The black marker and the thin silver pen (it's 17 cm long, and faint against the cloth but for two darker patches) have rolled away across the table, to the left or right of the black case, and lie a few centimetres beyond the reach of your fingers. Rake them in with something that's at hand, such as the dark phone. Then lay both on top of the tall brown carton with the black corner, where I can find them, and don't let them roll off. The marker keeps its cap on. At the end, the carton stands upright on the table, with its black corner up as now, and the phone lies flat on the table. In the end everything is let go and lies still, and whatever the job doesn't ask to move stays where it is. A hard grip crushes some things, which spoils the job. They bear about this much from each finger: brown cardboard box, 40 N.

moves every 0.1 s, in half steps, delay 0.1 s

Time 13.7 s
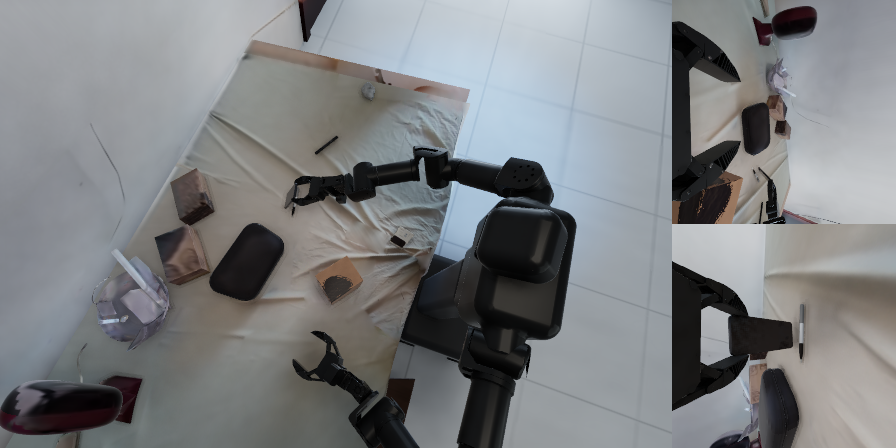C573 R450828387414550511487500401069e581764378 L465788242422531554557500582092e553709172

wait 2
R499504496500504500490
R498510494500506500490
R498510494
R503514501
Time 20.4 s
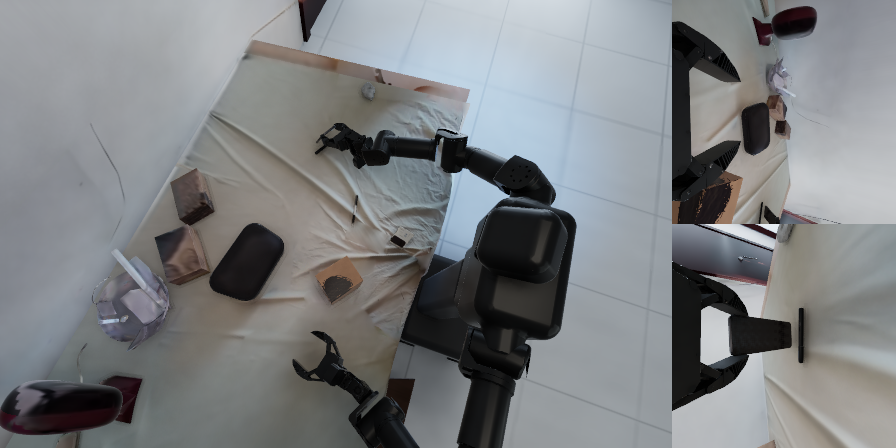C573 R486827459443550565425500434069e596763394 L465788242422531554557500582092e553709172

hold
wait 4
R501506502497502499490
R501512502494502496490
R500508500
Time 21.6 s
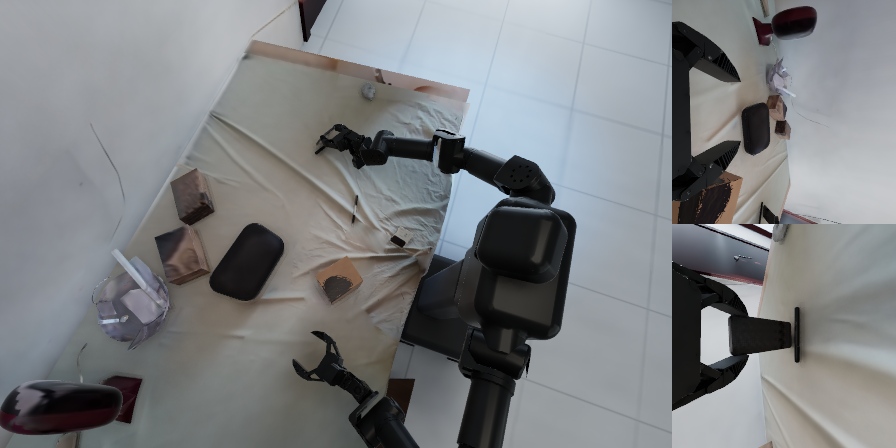C573 R485829459444552564425499434069e594763392 L465788242422531554557500582092e553709172

R500512500
R501514502
R503518501
R500500500500500500490
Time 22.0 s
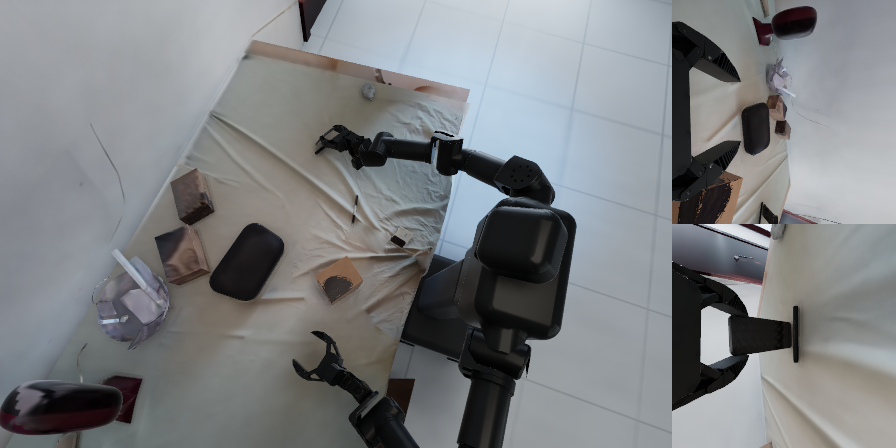C573 R485830459443552564425499434069e592763391 L465788242422531554557500582092e553709172

R500500500
hold
hold
hold
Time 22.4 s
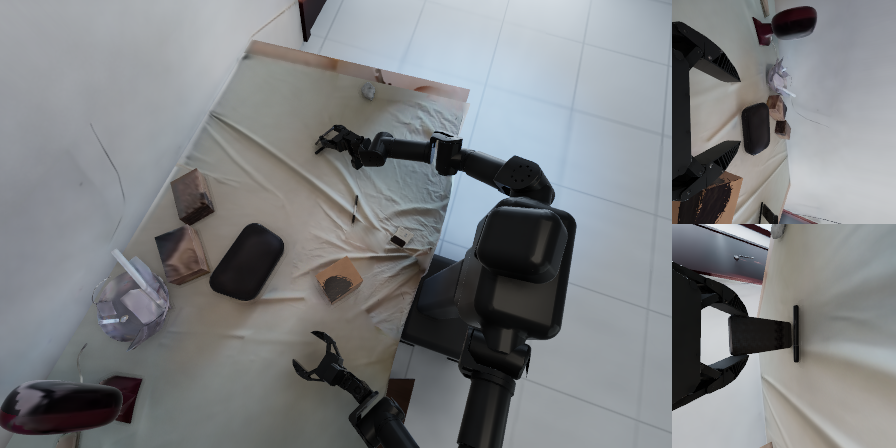C573 R484830459443552564425499434069e591763391 L465788242422531554557500582092e553709172

hold
R506502493
R510502487
R525504475
R535504463
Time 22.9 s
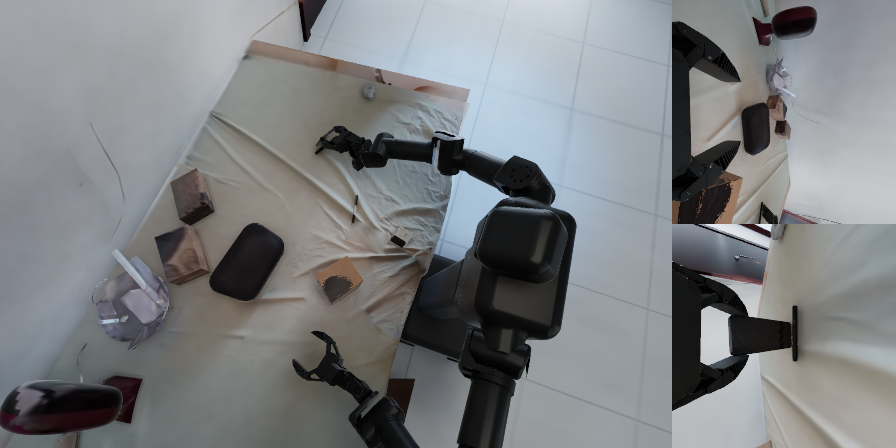C573 R486830457443551564424499434069e595764392 L465788242422531554557500582092e553709172

R549504444
R556502429
R562504422
R564504421
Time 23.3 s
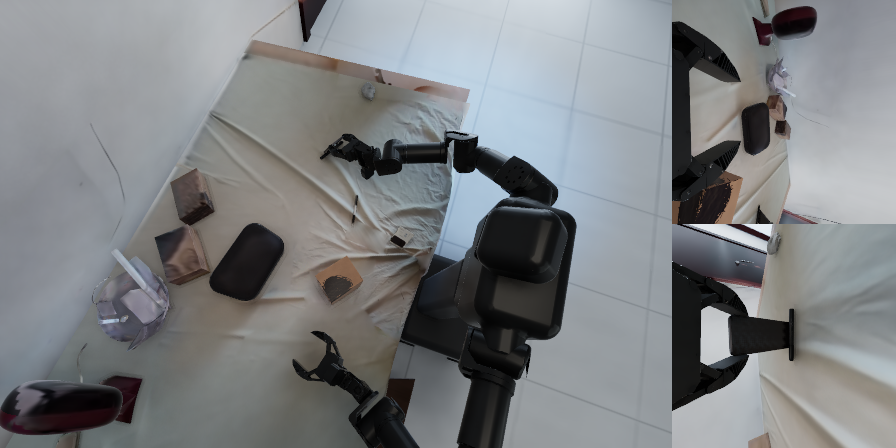C573 R496831446444551565424499435069e610769396 L465788242422531554557500582092e553709172

R564502421
R564502421
R564502421
R565502425
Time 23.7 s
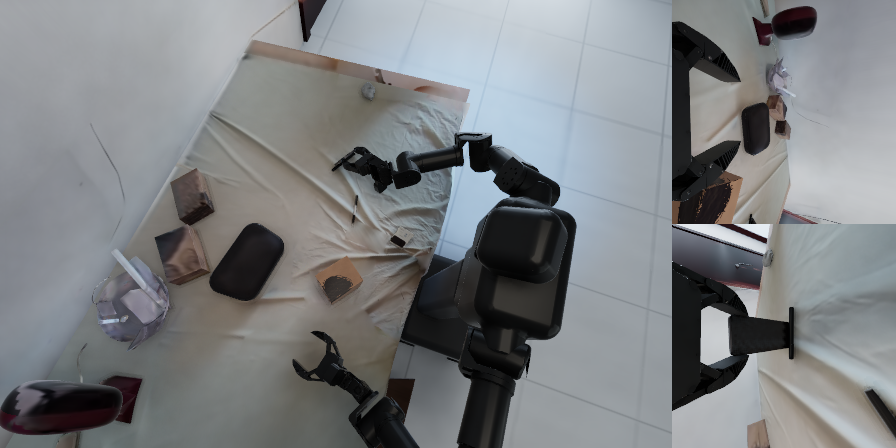C573 R509831430444552565424499435069e625771398 L465788242422531554557500582092e553709172

R560502429
R557502431
R549502440
R544502448
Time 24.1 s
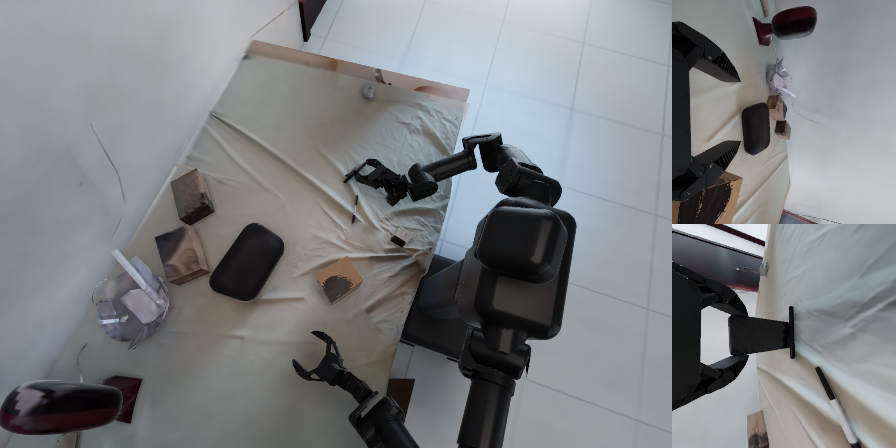C573 R520831418444551565424499435069e634771398 L465788242422531554557500582092e553709172

R536502460
R528502468
R520500479
R513500489
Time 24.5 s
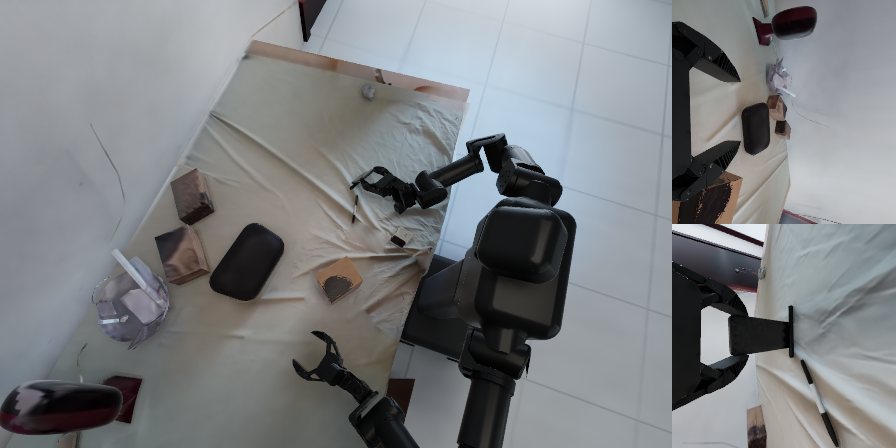C573 R527831409443552564425499434069e639771397 L465788242422531554557500582092e553709172

R507500495
hold
hold
hold
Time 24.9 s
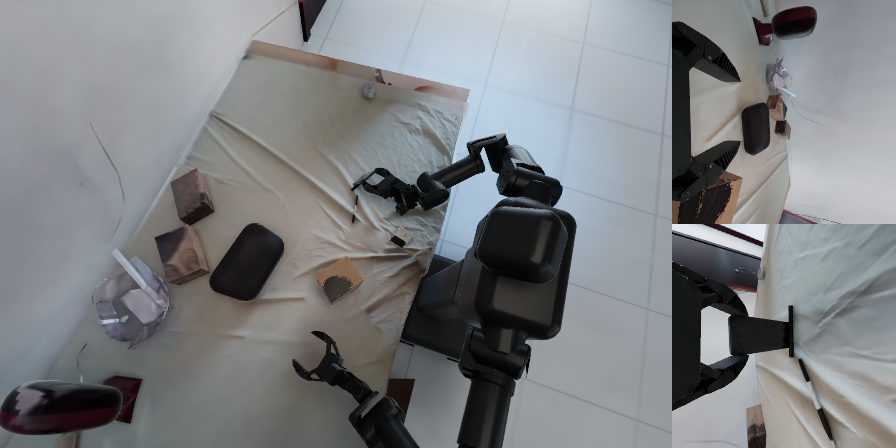C573 R528831407443552564425499434069e640771397 L465788242422531554557500582092e553709172

hold
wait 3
R499494503
R499486503
R497470510499502503490
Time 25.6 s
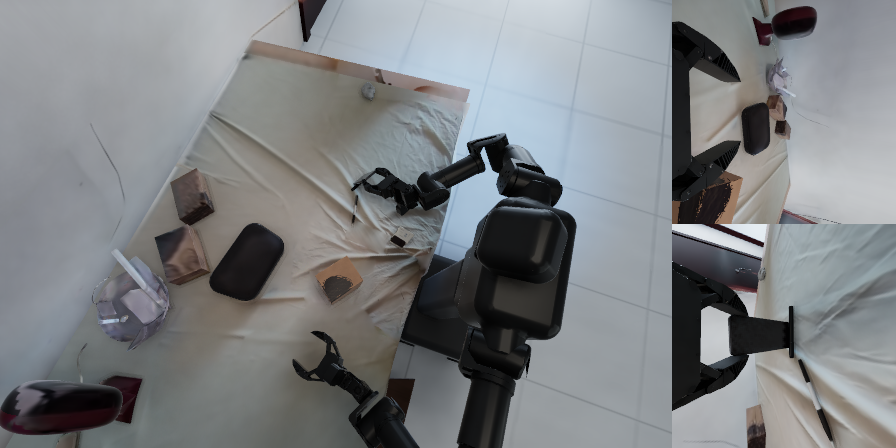C573 R529830408443552564425499434069e641771397 L465788242422531554557500582092e553709172

R496456517
R499452530484510508490
R502452538472518515490
R507460551461526522490
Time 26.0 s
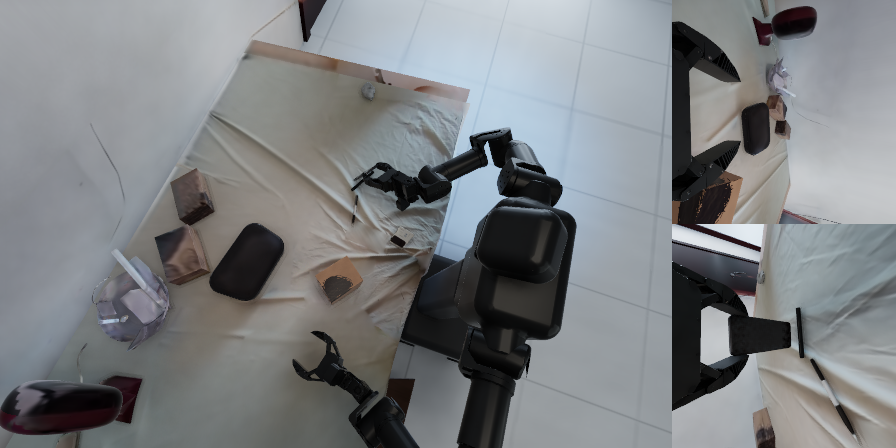C573 R529823412445555563421491439069e642767400 L465788242422531554557500582092e553709172

R511476556452532525490
R513488561450536526490
R513496561449536529490
R517508564448536527490
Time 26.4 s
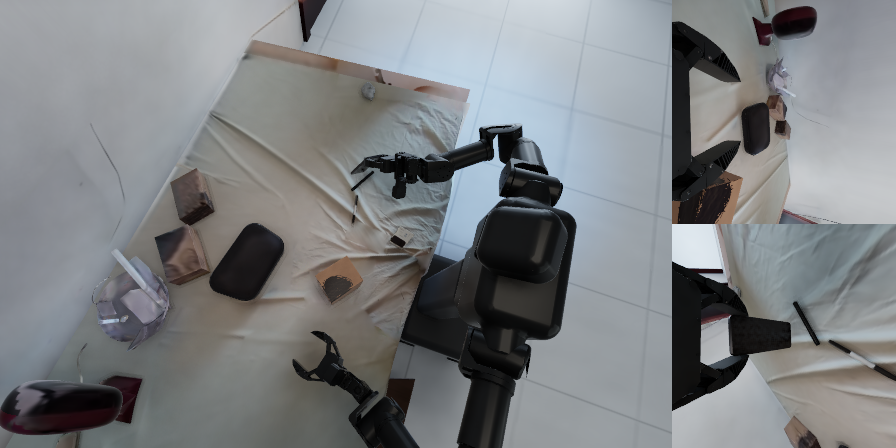C573 R531819421448565555415462463069e647764402 L465788242422531554557500582092e553709172

R518516564448536527490
R518522562448538527490
R519528559448538527490
R516532556448538527490
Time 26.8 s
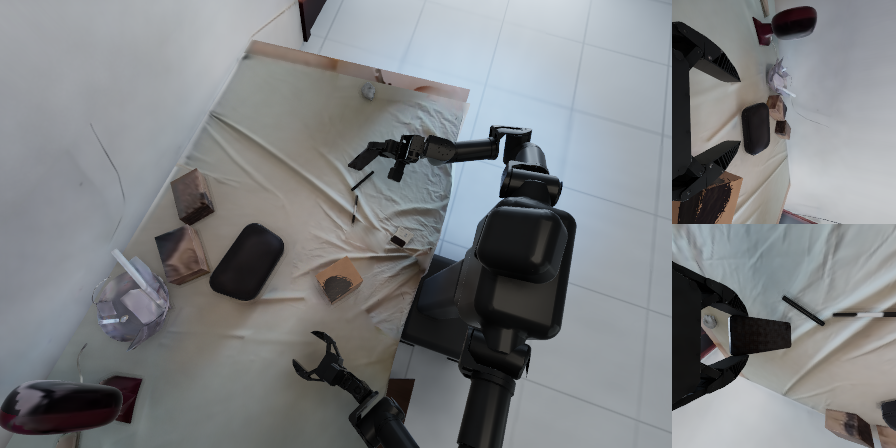C573 R535823433446575538423438511069e652766398 L465788242422531554557500582092e553709172

R517536554448538527490
R514540548446538527490
R514544546446538527490
R510546541448538527490
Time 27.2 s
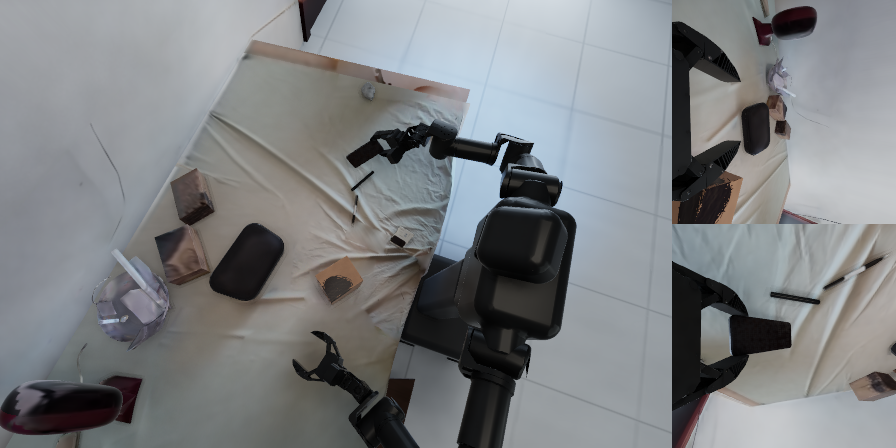C573 R538832442439576523444439555069e652772392 L465788242422531554557500582092e553709172

R506548538448538527490
R506552532447536529490
R505552530447538529490
R505556524446538527490
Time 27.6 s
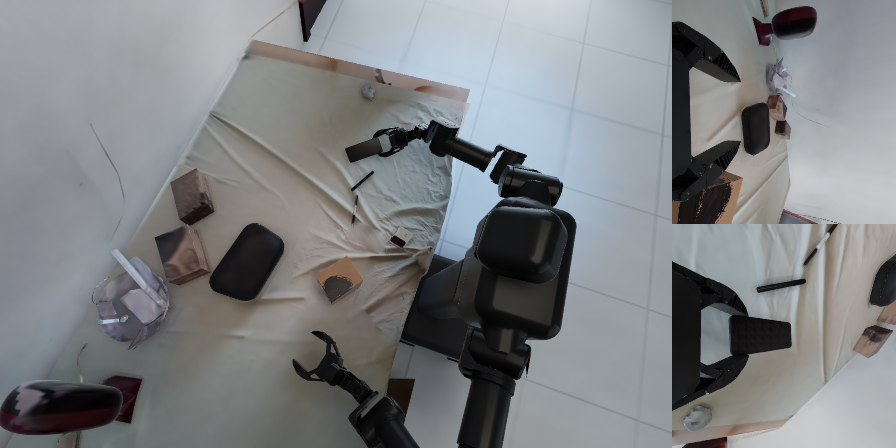C573 R539841448430571512469456584069e647778387 L465788242422531554557500582092e553709172

R500556517446538527490
R498548511455532522490
R497538508464524518490
R495522504475516514490
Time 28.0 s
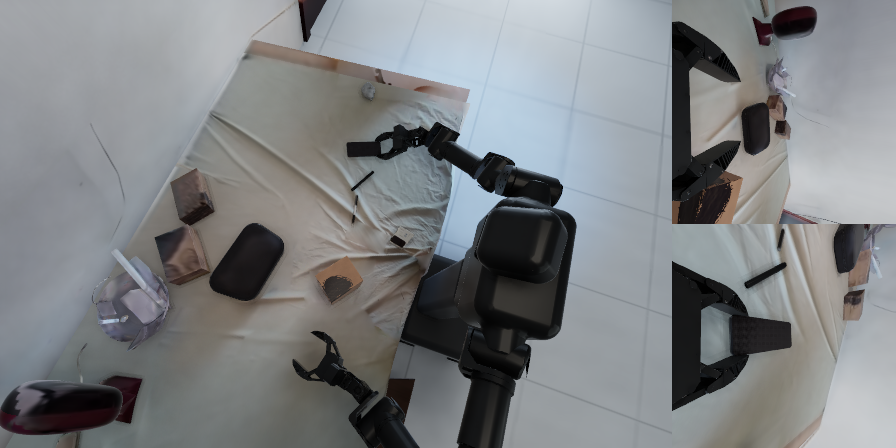C573 R540854451420560506501490600069e636782383 L465788242422531554557500582092e553709172

R497514503484512508490
R494510502494506507490
R494510502
R496512500
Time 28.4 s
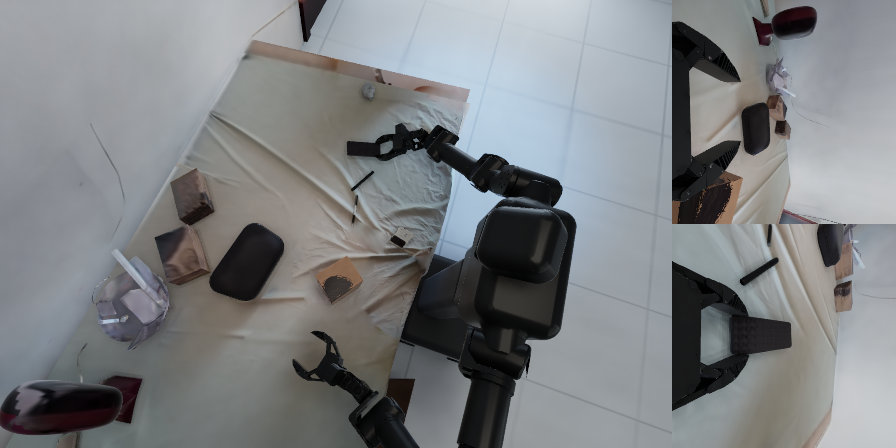C573 R540858451418557506507500600069e631783383 L465788242422531554557500582092e553709172

R496510500
R496508500
R496504501
R494500502
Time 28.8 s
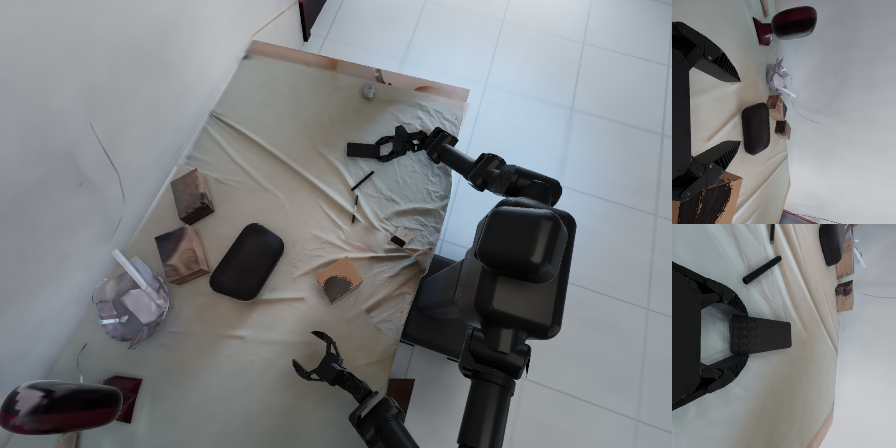C573 R540861451418557506507500600069e629782384 L465788242422531554557500582092e553709172

R494496502
R494496502
R496496501
R496496501
R496496501
R496496501
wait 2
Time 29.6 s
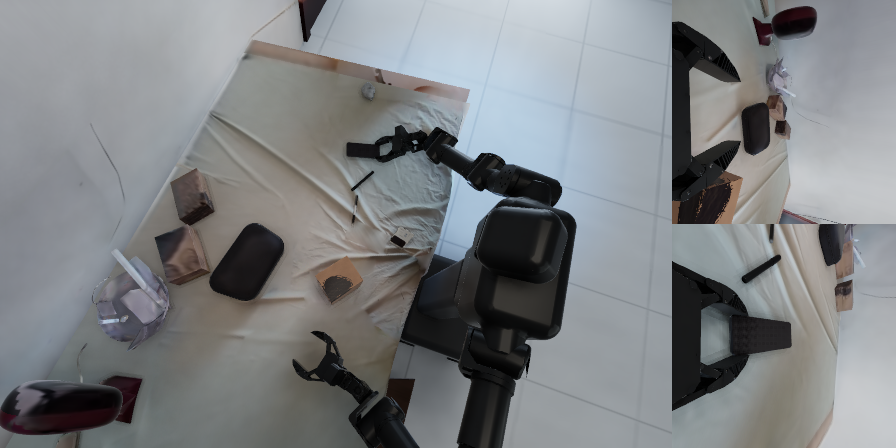C573 R540860451418556506508500600069e628782384 L465788242422531554557500582092e553709172

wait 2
R500500500500500500519
R500500500500500500519
R500500500500500500516
R504504499499500498508
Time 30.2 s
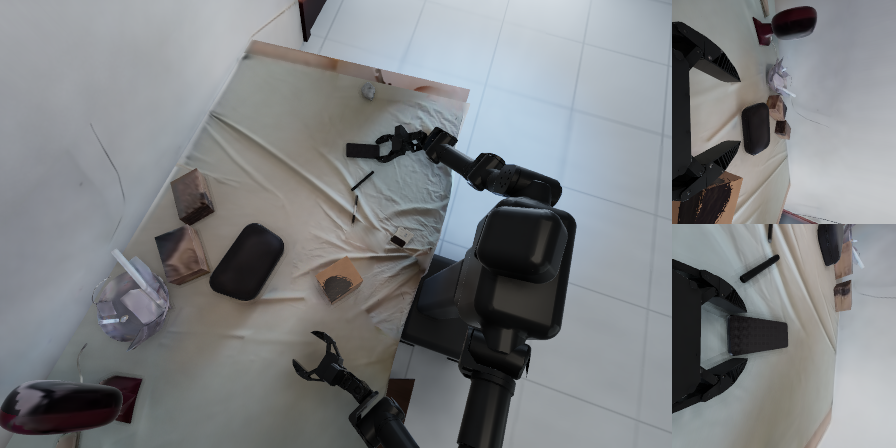C573 R539860452417556506508500600082e628782384 L465788242422531554557500582092e553709172

R504504499
R504504499
R504504499
R502504499
R501490497500494496500
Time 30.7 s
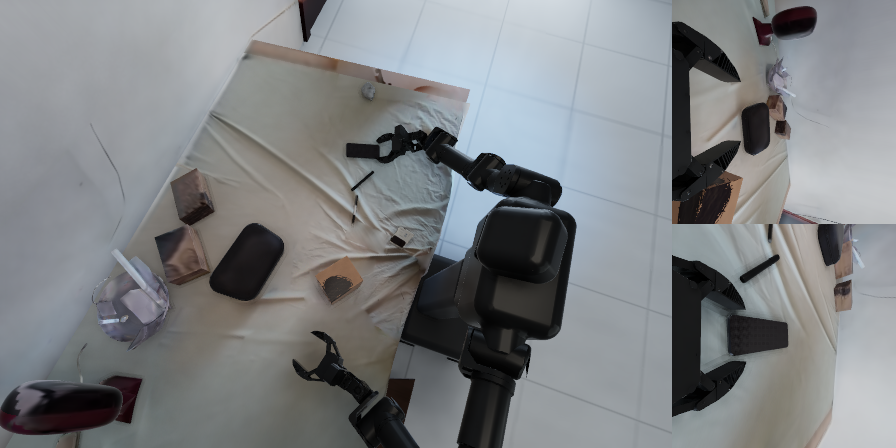C573 R539860451417556506508500600087e629782384 L465788242422531554557500582092e553709172

R500476494502486495500
R486456469506472489500
R477450440507460480500
R461456412509450479468
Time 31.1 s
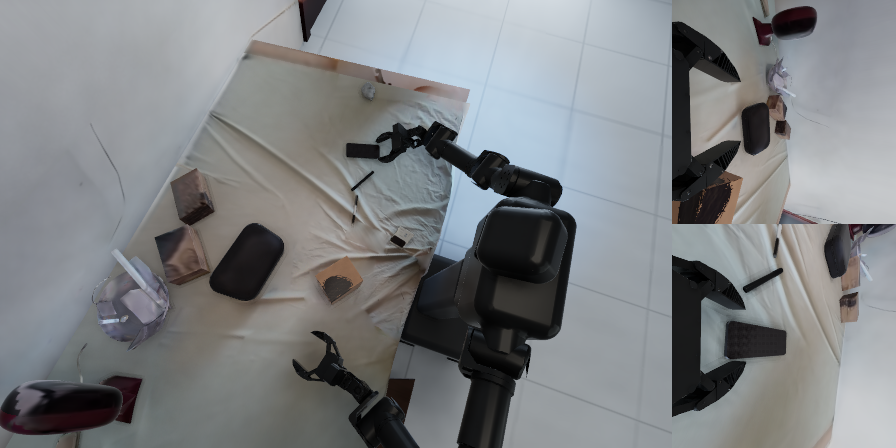C573 R539855447422562496493498600087e632781386 L465788242422531554557500582092e553709172

R455470397510446477468
R454494387508444476460
R448500389508444477475
R459514411507454480487
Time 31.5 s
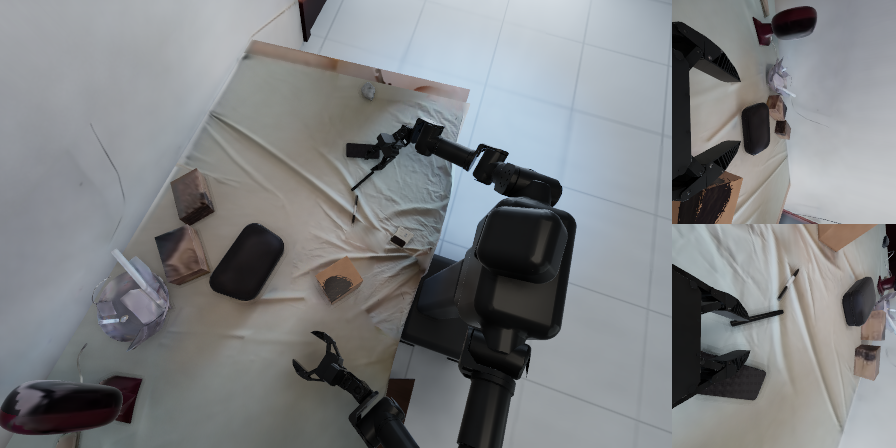C573 R531851426441576473455497589049e631778389 L465788242422531554557500582092e553709172

R469520431507464484495
R483524462504476488500
R489520478502486493500
R495512493501494497500
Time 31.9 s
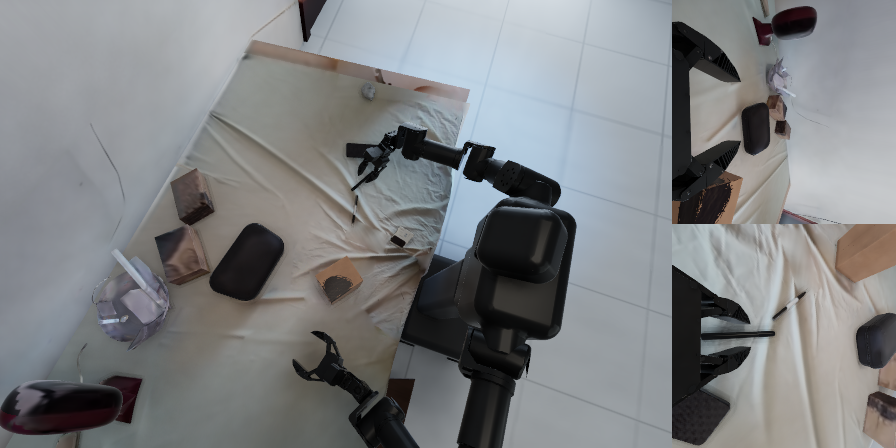C573 R526855414457583464436499577041e621777391 L465788242422531554557500582092e553709172

R496504495
hold
hold
hold
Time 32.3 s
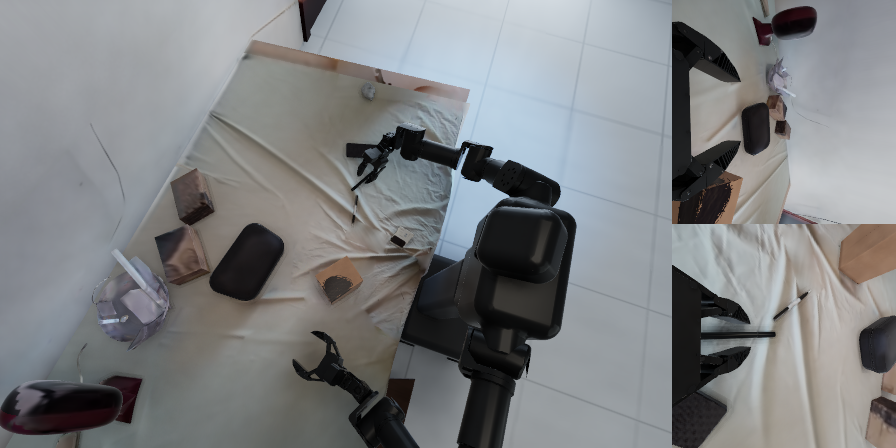C573 R525856414458583464434500575041e619776391 L465788242422531554557500582092e553709172

hold
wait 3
R500504496
R500508494500496500500
R500510494
